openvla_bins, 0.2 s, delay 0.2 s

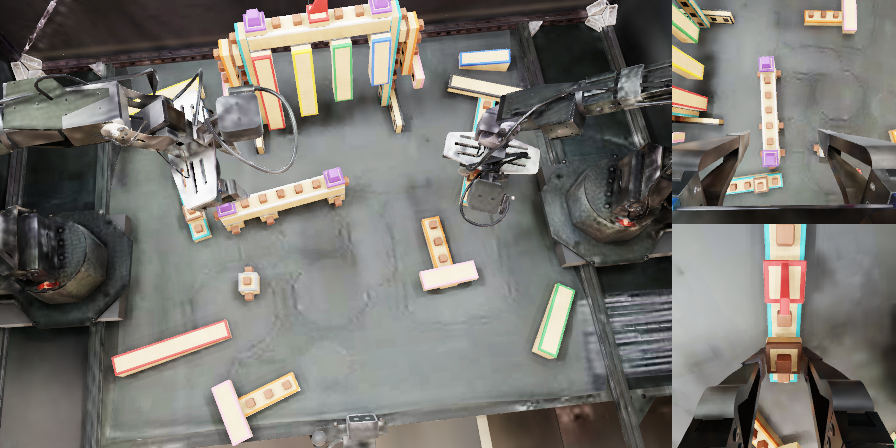R 255 -89 946, 2 32 95, 97 21 -9, 30. L -136 -71 730, 48 19 86, 22 92 -32, 63. Camera 910, -1 -32 -95

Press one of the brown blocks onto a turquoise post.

128 128 128 128 128 128 0 128 128 128 128 128 128 255
